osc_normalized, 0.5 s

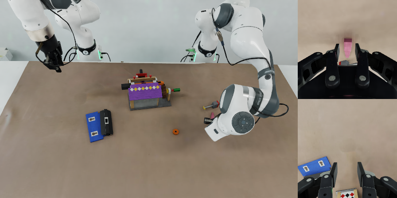R 439 -401 245, -3 2 -100, -100 4 3, 39. L 600 321 33, -49 10 -87, -19 -98 -1, 36. Camera 1073 -34 853, -60 3 -80, 2 100 3

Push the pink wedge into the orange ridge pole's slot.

[0.000, -0.004, 0.002, 0.001, 0.007, -0.002, 0.13, -0.005, 0.001, -0.003, 0.000, 0.000, 0.000, 0.19]
